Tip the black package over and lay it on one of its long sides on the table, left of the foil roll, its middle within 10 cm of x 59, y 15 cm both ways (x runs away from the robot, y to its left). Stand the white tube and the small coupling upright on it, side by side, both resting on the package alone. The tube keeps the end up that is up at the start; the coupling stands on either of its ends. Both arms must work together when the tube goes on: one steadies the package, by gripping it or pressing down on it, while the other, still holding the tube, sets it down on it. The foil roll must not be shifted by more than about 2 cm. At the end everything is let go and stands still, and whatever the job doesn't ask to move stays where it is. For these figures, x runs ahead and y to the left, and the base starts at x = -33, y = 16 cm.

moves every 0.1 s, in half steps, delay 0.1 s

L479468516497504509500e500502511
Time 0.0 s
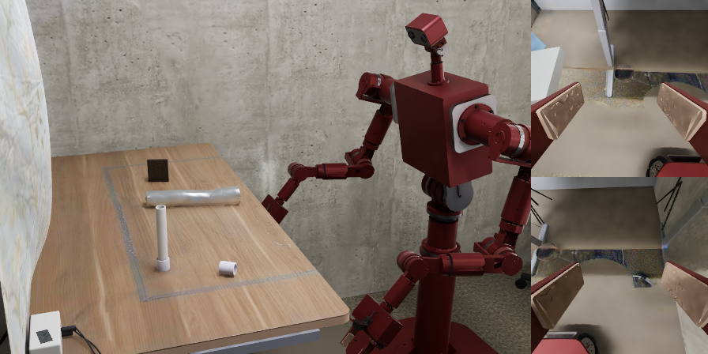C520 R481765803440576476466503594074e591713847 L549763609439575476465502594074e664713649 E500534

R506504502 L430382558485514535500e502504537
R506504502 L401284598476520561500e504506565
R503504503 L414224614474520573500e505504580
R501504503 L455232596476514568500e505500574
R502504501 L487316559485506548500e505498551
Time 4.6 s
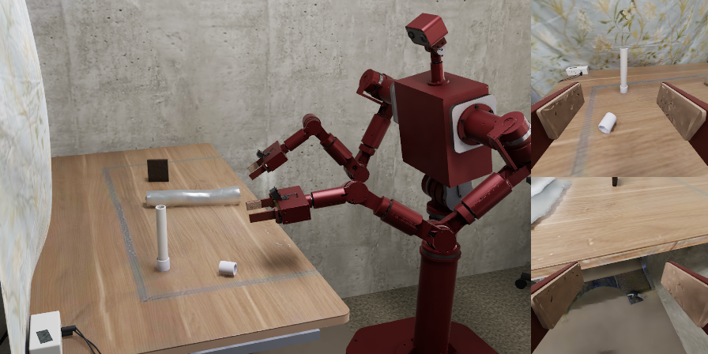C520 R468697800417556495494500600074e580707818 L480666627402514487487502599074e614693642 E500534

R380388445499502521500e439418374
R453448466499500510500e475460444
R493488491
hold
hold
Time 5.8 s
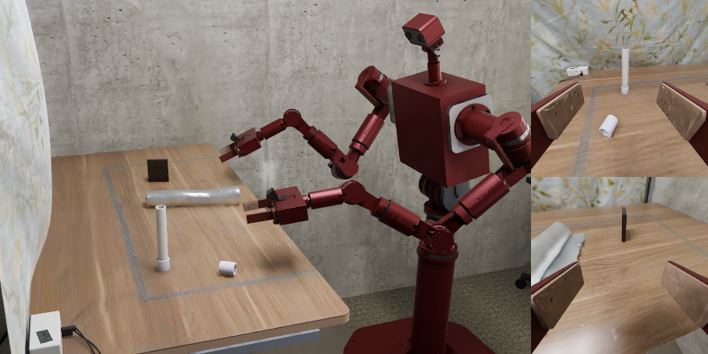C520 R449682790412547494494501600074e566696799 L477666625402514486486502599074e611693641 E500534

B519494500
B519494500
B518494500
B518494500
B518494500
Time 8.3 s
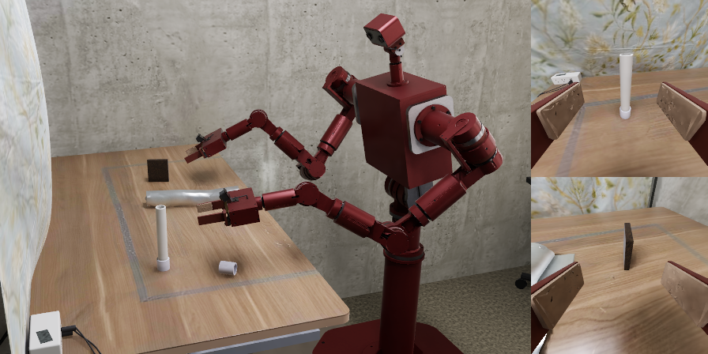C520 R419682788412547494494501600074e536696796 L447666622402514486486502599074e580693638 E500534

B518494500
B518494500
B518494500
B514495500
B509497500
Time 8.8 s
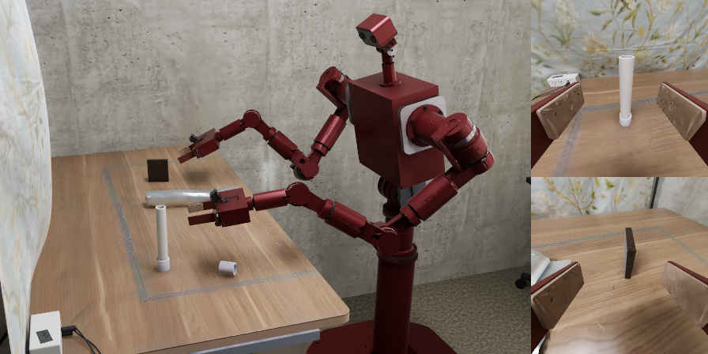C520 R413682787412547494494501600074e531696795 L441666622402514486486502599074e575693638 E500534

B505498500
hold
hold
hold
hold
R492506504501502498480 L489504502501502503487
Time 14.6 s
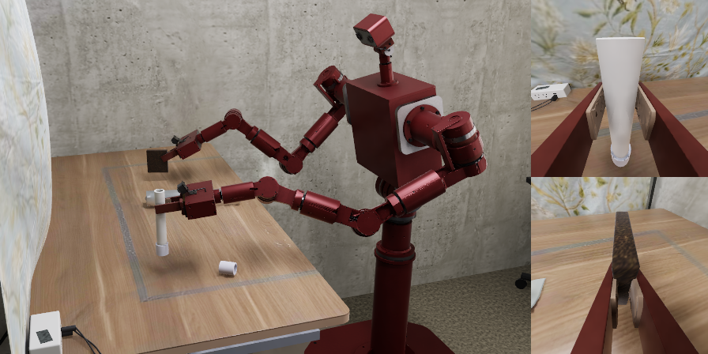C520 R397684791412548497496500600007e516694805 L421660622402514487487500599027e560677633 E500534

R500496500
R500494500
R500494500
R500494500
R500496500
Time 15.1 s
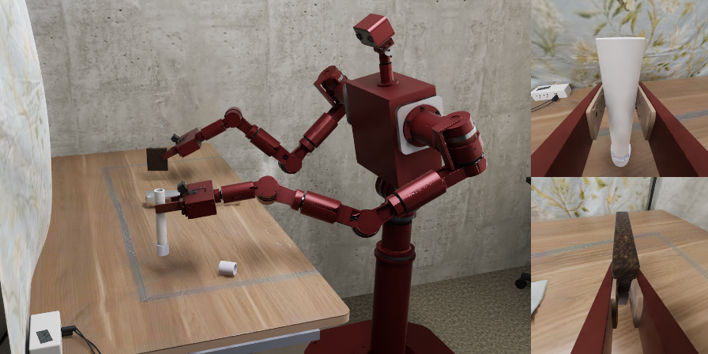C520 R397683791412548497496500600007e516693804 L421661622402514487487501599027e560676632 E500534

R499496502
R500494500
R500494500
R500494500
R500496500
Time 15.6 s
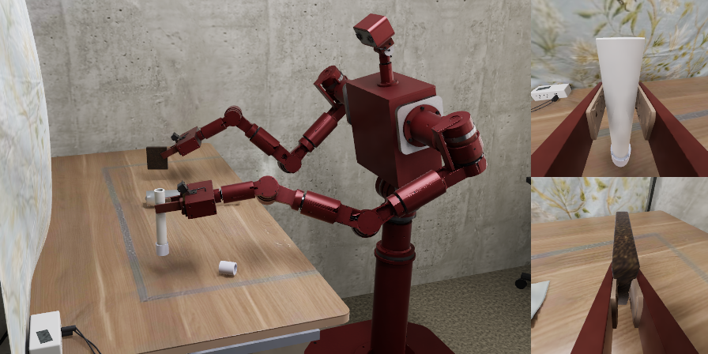C520 R397681791412548497496500600007e515693804 L421660622402514487487501599027e560676632 E500534

R499496502e493500508
Re495500509
hold
hold
hold
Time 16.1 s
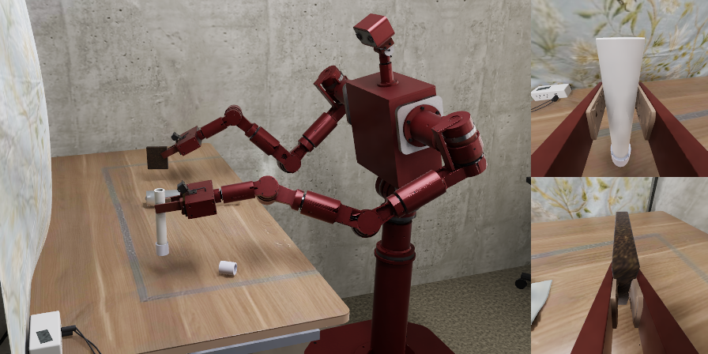C520 R398681791412548496495499600007e515693804 L421660622402514487487501599027e560676632 E500534

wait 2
R499500496e499498497
R501498485494500500494e499498497
R501496473487500500494e499498497
R504492459485498501494e497498497
R505490444481498500494e497498497
R507490434475498499494e498496495
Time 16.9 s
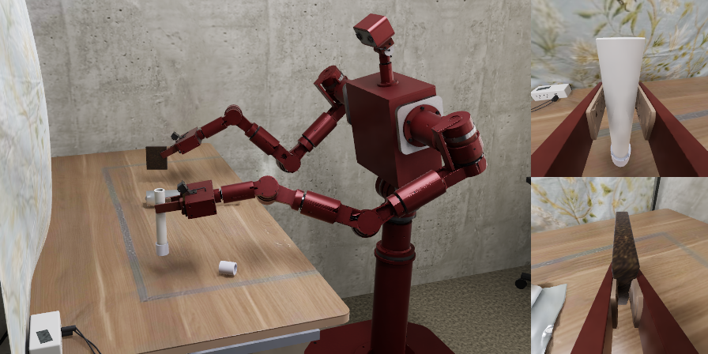C520 R398679783412547491496511599007e514692804 L421660622402514487487501599027e560676632 E500534

R510488425473498499494e498496495
R515490416469498497494e498496495
R520490409466496494494e498496493
R524490404464496493494e496494492
R528490399463496491494e496496494
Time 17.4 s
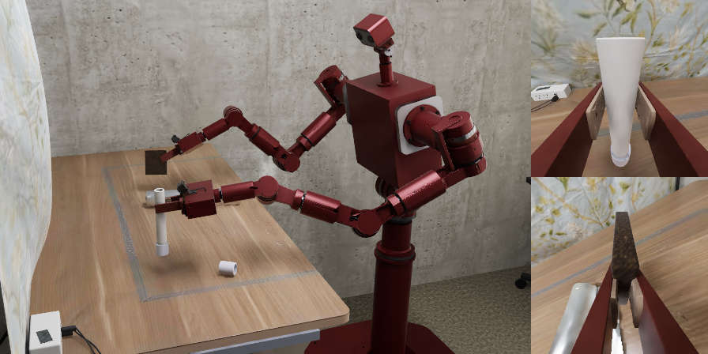C520 R402676761414545475495541591007e513691802 L421660622402514487487501599027e560676632 E500534

R535494398462496488494e496494492
R539496397460496486494e496494492
R543500399462496482494e495494492
R546502402463496480494e495492492
R549504405463498478494e494494494
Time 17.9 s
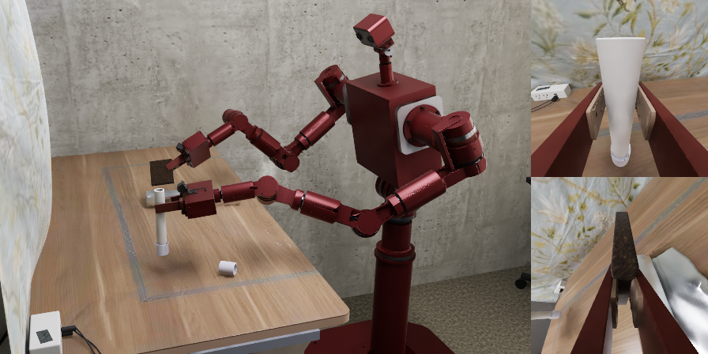C520 R413676734422544456502572569007e512690801 L421660622402514487487501599027e560676632 E500534

R552508408466498475494e494492494
R553510413469498474494e495492492
R554512420470500472494e496494494
R554516428472500473494e495494496
R552518434474500472494e495496496
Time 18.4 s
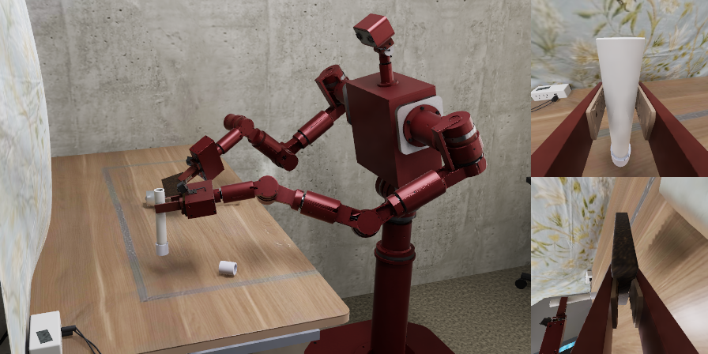C520 R427679711433546442522587544007e511688799 L421660622402514487487501599027e560676632 E500534

R551518442478502473494e496494494
R549518447480502474494e496494494
R544518454482502474494e495494496
R538518460485504476494e495494496
R533516467488504479494e498494495
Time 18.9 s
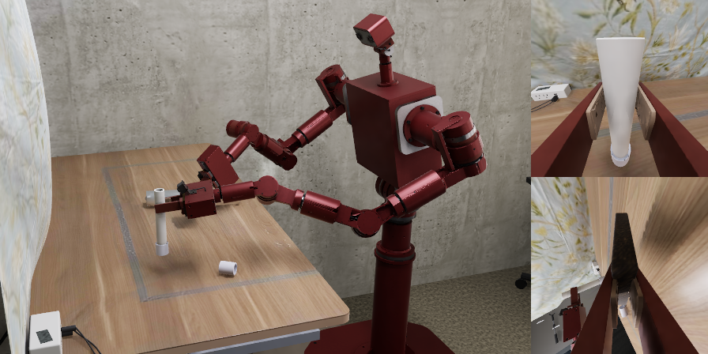C520 R439684698444550434545585526007e510687798 L421660622402514487487501599027e560676632 E500534

R528514474491502484494e497498497
R524512481492502487494e498498499
R516508486495502490494e498498499
R509506493498500495494e498498499
R503502497e500500500
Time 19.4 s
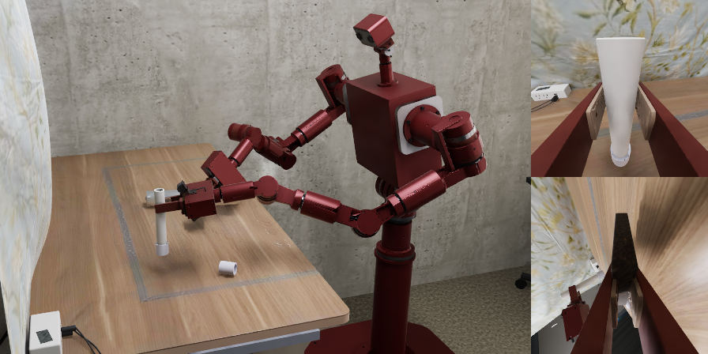C520 R444686693448552432555581520007e509686797 L421660622402514487487501599027e560676632 E500534

hold
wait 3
R500508500
R500516500
R500516500
R499514502e524510487
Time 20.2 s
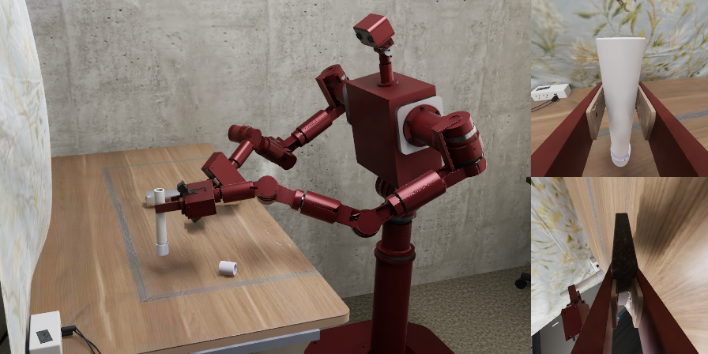C520 R444688692448551431555581520007e510687797 L421660622402514487487501599027e560676632 E500534

R499514502e527510484
R503514499
R500510500
R500510500
R500510500
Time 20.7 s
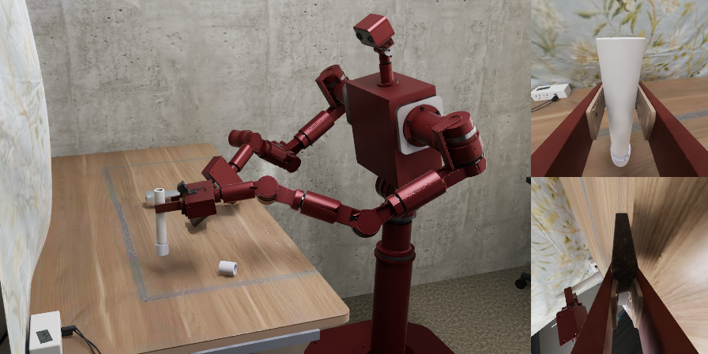C520 R444691693448551431555581519007e514689796 L421660622402514487487501599027e560676632 E500534

R500508500e514504490
R500506500e517504489
R502506501
R500506500501502498494
R500506500
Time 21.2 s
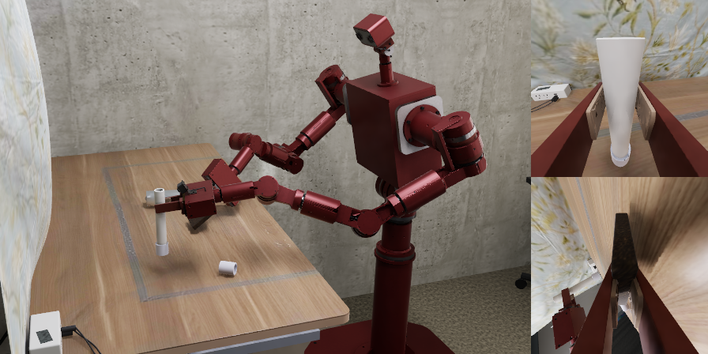C520 R444693693448552432555581520007e516690795 L421660622402514487487501599027e560676632 E500534

R500506500
R500504500
R500504500
R500506500
R500506500
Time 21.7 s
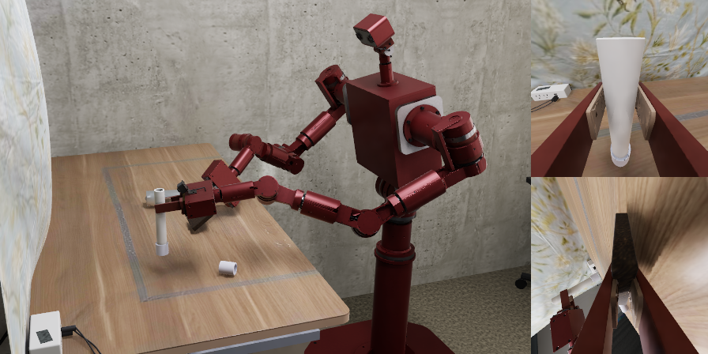C520 R444694693448552432555581520007e517690795 L421660622402514487487501599027e560676632 E500534

R499504502
R500504500e510504495
R500506500e513504494
R500506500
hold
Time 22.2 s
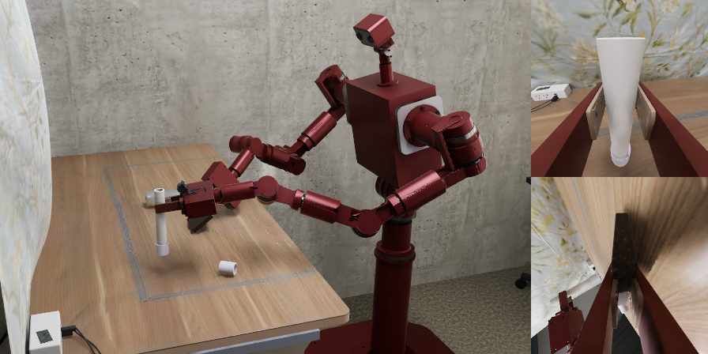C520 R444695693448552432556581519007e518691795 L421660622402514487487501599027e560676632 E500534

hold
hold
hold
R502500501500500500540
R502500501500500500540
R500500500500500500539
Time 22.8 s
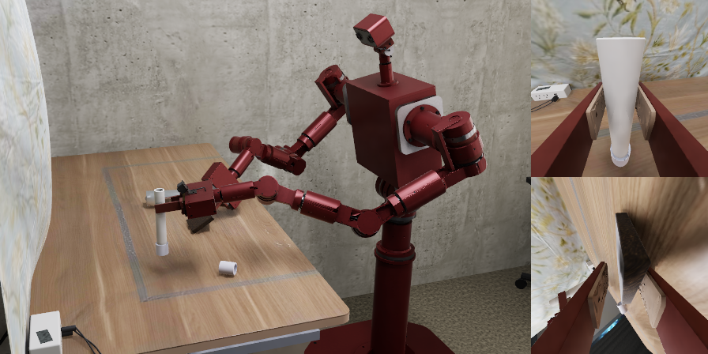C520 R444696693448552432556581520047e518691795 L421660622402514487487501599027e560676632 E500534

R500500500500500500518
R502500501500500500505
hold
R509500503
R519498507
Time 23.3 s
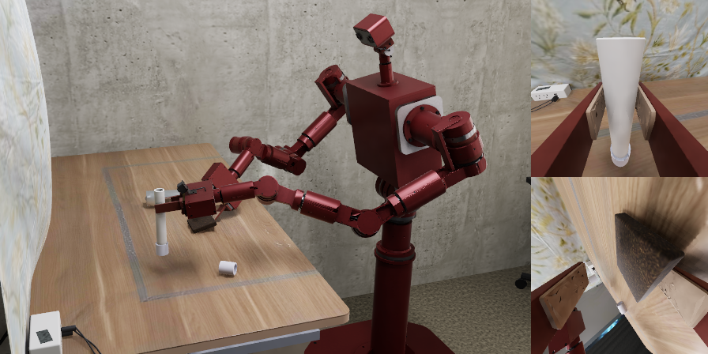C520 R445695693448552432556581520065e519691795 L421660622402514487487501599027e560676632 E500534

R521498507
R517498506
R515498505
R515500505502498501500
R511500504
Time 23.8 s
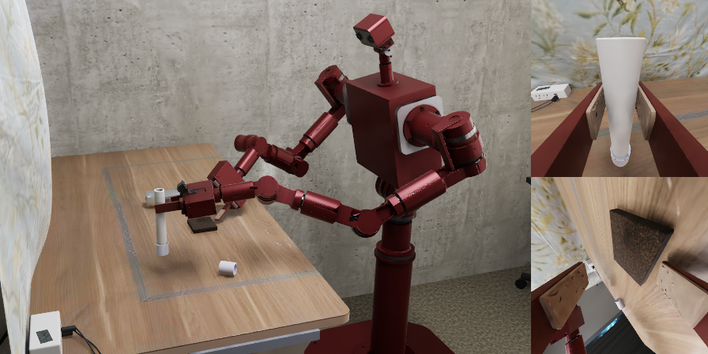C520 R449695695448552432555581520065e520693796 L421660622402514487487501599027e560676632 E500534

R508498501509494510500
R508496501520488520500
R504496501523486523500
R502494501523484525500
R502496501523484525500
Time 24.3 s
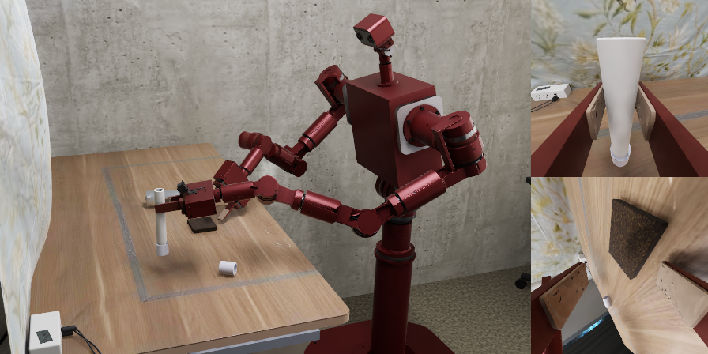C520 R452695694447555435539584539065e519692796 L421660622402514487487501599027e560676632 E500534

R502496501523486523500
R502496501525486524500
R500494500525486524500e500494489
R500494500523486523500e504496489
R502496501522486523500
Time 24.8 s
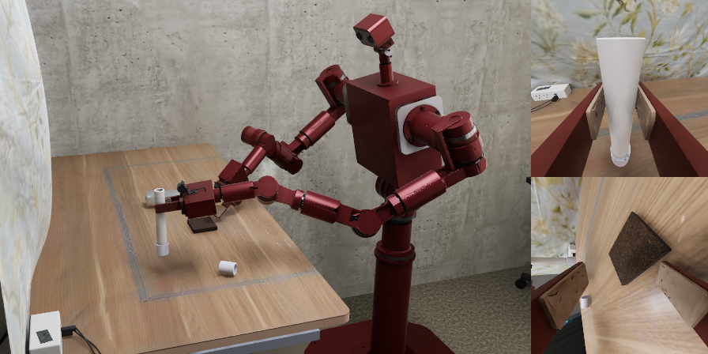C520 R451694695443557441514578561065e515690796 L421660622402514487487501599027e560676632 E500534

R502496501523484523500
R502496501525484524500
R502496501523486523500e508498490
R502494501523486523500e515502488
R501498503523486523500
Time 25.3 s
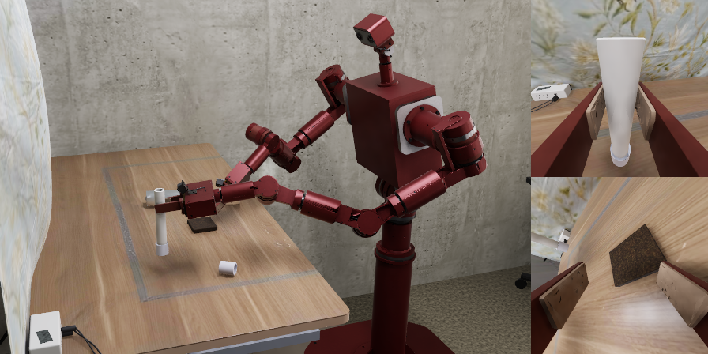C520 R452693695438556445488562578065e514688795 L421660622402514487487501599027e560676632 E500534

R503496499523484523500
R500494500523484523500
R502494501523486523500e512504491
R502496501523486525500e520508490
R505498498523486523500
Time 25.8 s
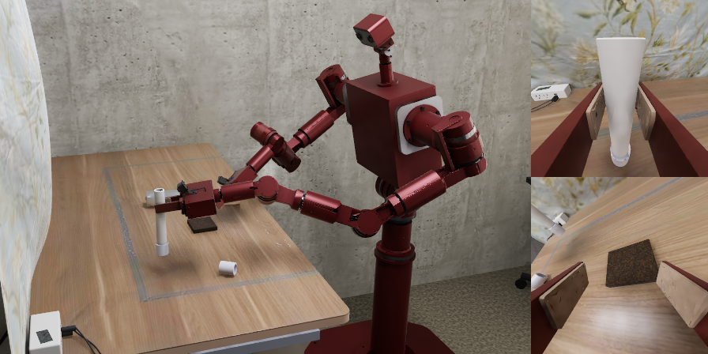C520 R452692695433554449464538586065e513688794 L421660622402514487487501599027e560676632 E500534

R503496499523484523500
R502494501523484523500
R502496501523486523500e515508495
R500496500523486523500e524512492
R503500499517490517500
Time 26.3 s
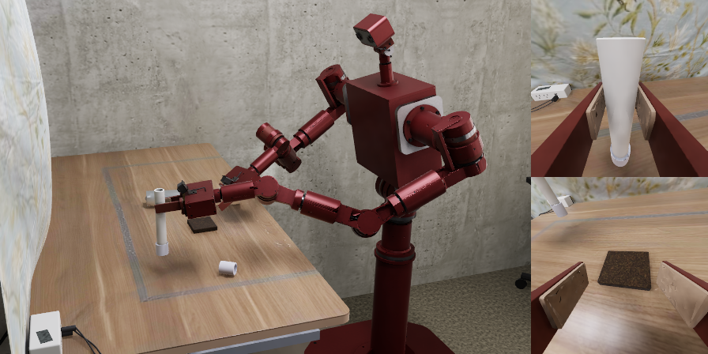C520 R453691695429550451447508584065e514688794 L421660622402514487487501599027e560676632 E500534

R503498499512492513500
R502498501506496506500
Re512506496
Re514506497
hold
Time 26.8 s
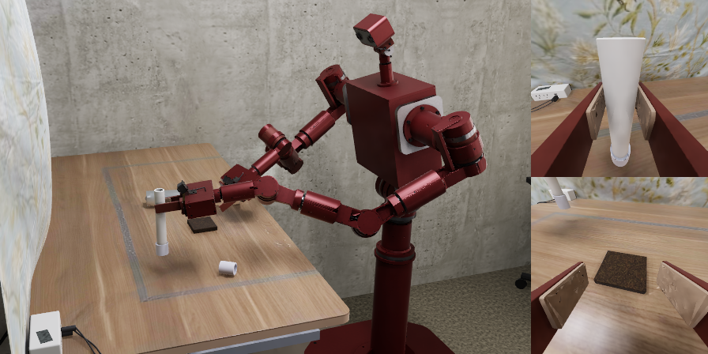C520 R453690695427549451444500583065e516689793 L421660622402514487487501599027e560677632 E500534

hold
hold
L503502539500508500490e501506509
L512506645501526498490e506522532
L533506755501548498490e511534559
L564498810501560498490e515540571
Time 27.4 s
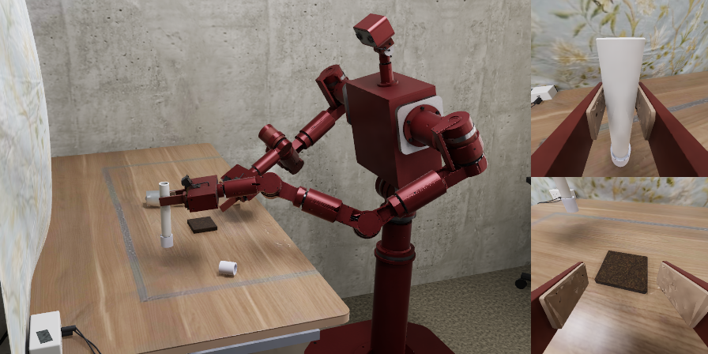C520 R453690695428549451444500583065e516689793 L424660650401514506506502600027e561680637 E500534

L585490788502558501490e516536567
L569488691503540503490e513524545
L530496575502516501490e506510519
L506500513
hold
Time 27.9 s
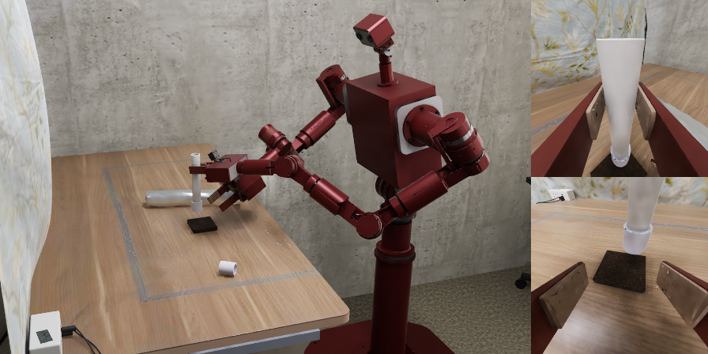C520 R453690696427549451444500583065e516689793 L437659693407514535535501594027e563685648 E500534

hold
hold
R494508494500498500460 L497508501
R487516489499496502460 L497512501
R487518489499496502460 L497512501
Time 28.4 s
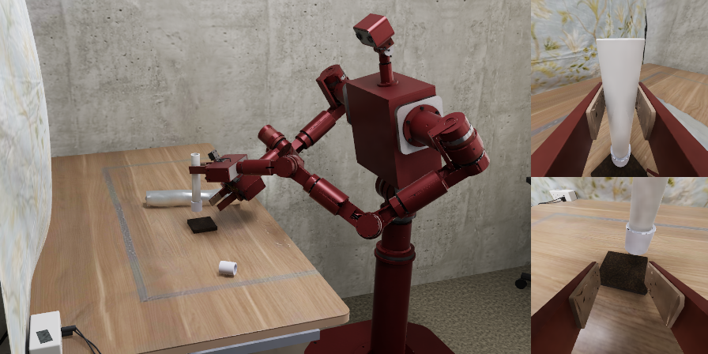C520 R452691694428548449443501582030e517690793 L436660693407514535535501594027e563685647 E500534

R492510493500498500471e520508492 L499508502e497494478
R493510495500498500495e527510490 L499508502e497492473
R493516495 L497508497
R494518494 L496506499
R496514494499498502500 L498506499
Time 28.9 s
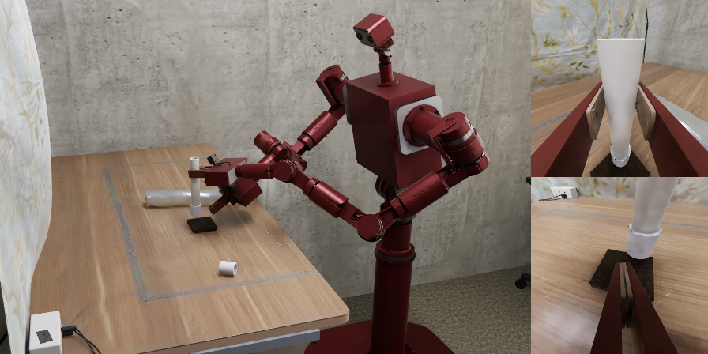C520 R450695693429548449441500581000e519691793 L436662693407514535535501594027e564685644 E500534

R495512496 L500506500
R495512496 L499506502e498494482
R495510496e517506495 L497506501e497492480
R497508497e517506493 L497504497
R499510497498498499500 L498504499
